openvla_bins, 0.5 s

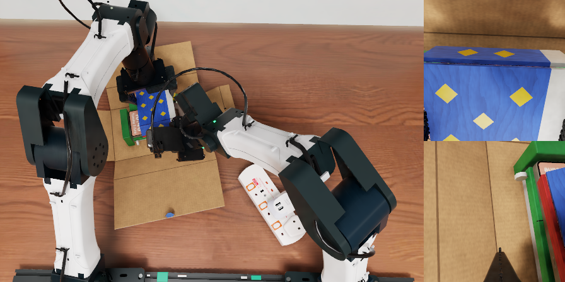R -102 13 736, -62 20 76, -18 -98 11, 0. L -149 -113 758, 9 41 91, 97 -24 1, 92. Camera 750, -1 -39 -92

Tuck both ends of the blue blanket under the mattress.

128 127 130 128 130 127 0 128 128 128 128 127 128 190
